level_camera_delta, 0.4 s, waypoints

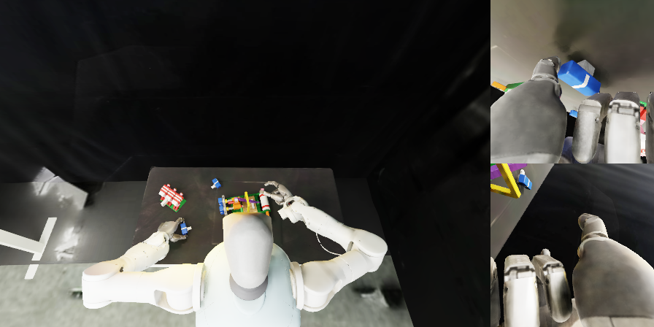R 116 1146 568, -92 29 26, -39 -53 -76, 66, tips -46 -57 206, -42 -133 205, -18 -76 102, 2 -77 94, 20 -85 82. L -329 1342 413, 32 94 11, -33 0 94, 68, tips -56 62 199, -56 141 199, -20 77 100, 0 79 94, 18 86 83. Camera 1366, 1 84 54, 100 -1 0

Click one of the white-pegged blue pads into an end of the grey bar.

R500500500500500500502t500500500i500501500r500500500 L500500500500499501462t502505500i502496500m500500500r500500500l500500500
